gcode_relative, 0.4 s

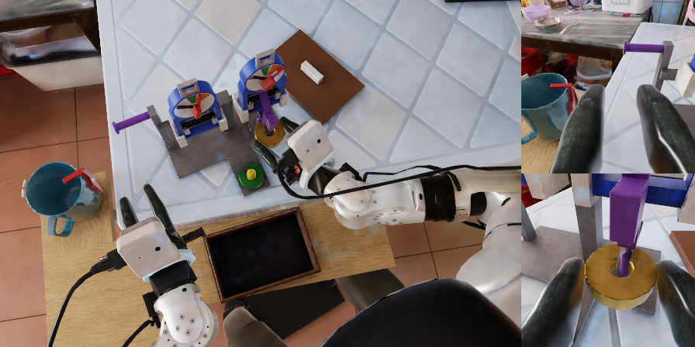R 312 -87 85, 95 15 -28, 15 -99 -1, 47. L 307 121 175, 98 -11 -15, -11 -99 -1, 21. Camera 141 43 680, 21 -13 -97, -54 -84 0

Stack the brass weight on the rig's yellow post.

T1 G91 G1 X-0.2 Y0.2 Z0.1 A0.0 B0.0 C0.0 S1.8
T2 G91 G1 X0.0 Y0.0 Z0.0 A0.0 B0.0 C0.0 S21.6
